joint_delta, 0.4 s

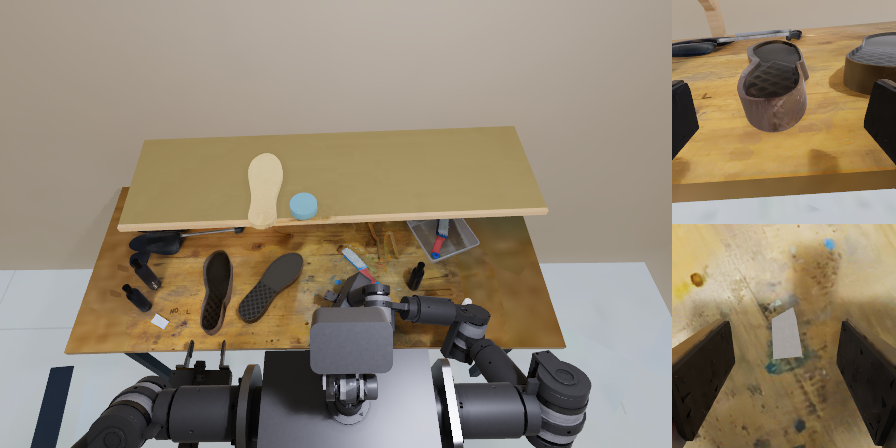R joints 147 -102 14 89 43 -85 -151, 336 28 46, 22 37 -90, 88 -48 1, 52. L joints -36 -42 150 -114 120 85 -119, 225 380 46, 99 1 -13, 0 -100 -8, 81. Camera -117 23 1190, 55 -1 -83, -1 -100 0

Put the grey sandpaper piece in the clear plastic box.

R512505486501513514510498 L500500500500500500500501
